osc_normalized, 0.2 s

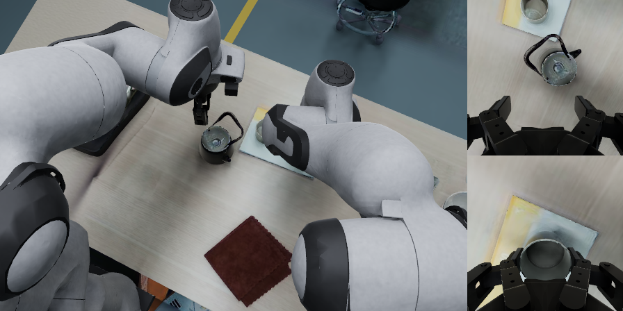R 561 -16 53, -1 0 -100, -90 -43 0, 55. L 488 231 186, 0 0 -100, -94 -35 0, 80. Camera 105 -21 1024, 33 15 -93, 42 -91 0

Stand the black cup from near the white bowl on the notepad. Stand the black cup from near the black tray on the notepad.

[-0.003, 0.000, -0.077, 0.000, 0.000, 0.000, 0.65, 0.000, 0.002, 0.000, -0.002, 0.000, 0.000, -0.89]
